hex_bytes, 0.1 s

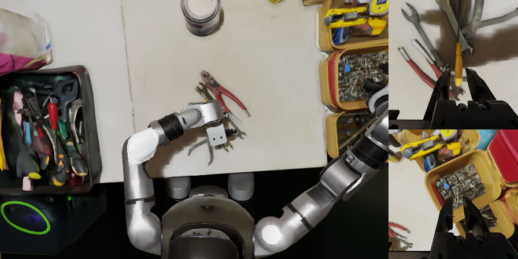R 397 701 52, 18 86 48, 94 0 -35, 17. L 0 838 -37, 1 100 -8, -96 -2 -27, 28. Camera 874, -6 99 -9, 100 6 0

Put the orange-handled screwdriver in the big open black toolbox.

800800800800800800C8E8097FD82C800800800AC2
